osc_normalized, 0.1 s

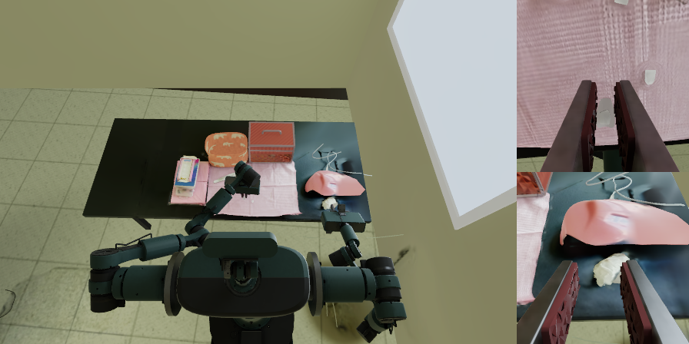R 340 -364 178, 79 0 -61, -2 -100 -3, 21. L 447 32 56, 0 -2 -100, -12 -99 2, 9. Camera -102 -40 1308, 48 0 -88, 1 -100 0

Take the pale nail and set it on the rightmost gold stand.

[0.000, 0.000, 0.000, 0.000, 0.000, 0.000, 0.51, 0.001, -0.003, 0.004, -0.002, -0.001, 0.032, 0.91]
